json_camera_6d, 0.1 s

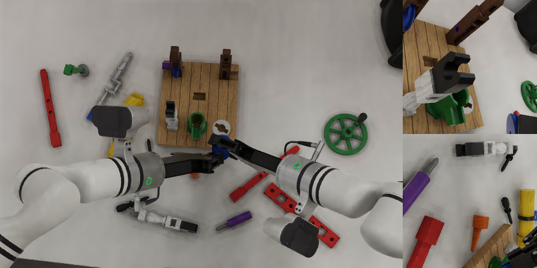R 44 24 960, -63 -24 74, -62 -40 -67, 54. L 24 41 960, 71 -10 70, 71 9 -70, 7. Camera 1018, 0 -28 -96
{"right": {"position": [0.044, 0.024, 0.960], "rotation": [-0.461, 0.881, -0.105, -0.623, -0.405, -0.669], "gripper": 0.054}, "left": {"position": [0.024, 0.041, 0.960], "rotation": [-0.006, -0.991, -0.134, 0.705, 0.091, -0.703], "gripper": 0.007}}

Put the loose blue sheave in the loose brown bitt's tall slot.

{"right": {"position": [0.049, 0.025, 0.953], "rotation": [-0.460, 0.882, -0.105, -0.622, -0.404, -0.670], "gripper": 0.054}, "left": {"position": [0.023, 0.039, 0.960], "rotation": [-0.011, -0.991, -0.136, 0.705, 0.089, -0.703], "gripper": 0.000}}
